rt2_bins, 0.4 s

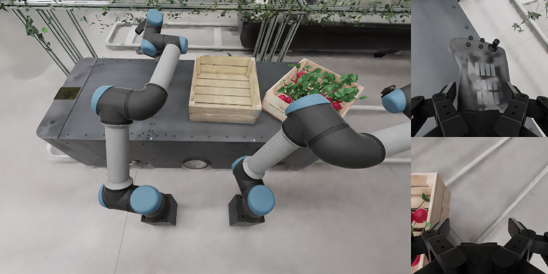R 405 -884 236, 39 -39 -84, -70 -71 1, 85. L 882 343 166, 42 36 -83, 83 -51 21, 68. Camera -151 9 832, 51 -2 -86, 0 -100 2

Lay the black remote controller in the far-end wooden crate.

0 128 128 128 128 128 128 1 92 23 143 129 128 119 171
